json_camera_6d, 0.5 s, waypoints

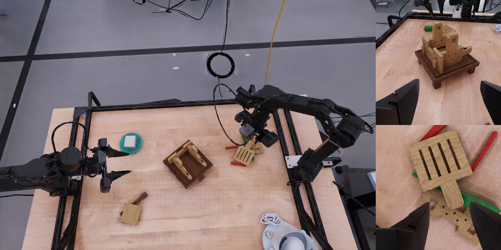R 262 56 989, -2 65 76, -60 -61 51, 36. L -216 134 854, 91 -2 42, 22 87 -44, 59. Camera 996, -1 -44 -90
{"right": {"position": [0.262, 0.056, 0.989], "rotation": [-0.800, 0.447, -0.400, -0.600, -0.613, 0.514], "gripper": 0.036}, "left": {"position": [-0.216, 0.134, 0.854], "rotation": [0.356, -0.489, -0.796, 0.219, 0.872, -0.437], "gripper": 0.059}}

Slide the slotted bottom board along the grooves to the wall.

{"right": {"position": [0.256, 0.055, 0.995], "rotation": [-0.566, 0.569, -0.597, -0.824, -0.371, 0.428], "gripper": 0.035}, "left": {"position": [-0.216, 0.134, 0.854], "rotation": [0.358, -0.488, -0.796, 0.217, 0.872, -0.438], "gripper": 0.058}}
